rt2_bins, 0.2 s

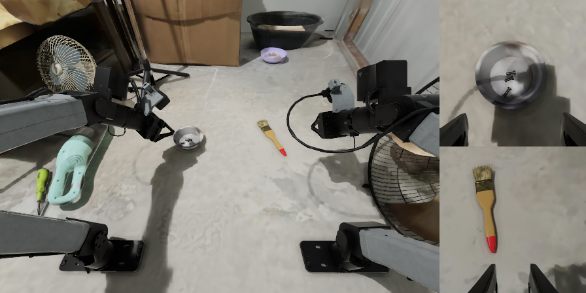R 299 -283 181, 66 12 -74, 18 -98 1, 26. L 340 186 144, 50 -48 -72, -70 -72 0, 69. Camera -80 -1 545, 64 1 -77, 1 -100 -1

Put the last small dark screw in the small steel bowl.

1 128 128 128 128 128 128 187 128 128 128 128 128 128 73
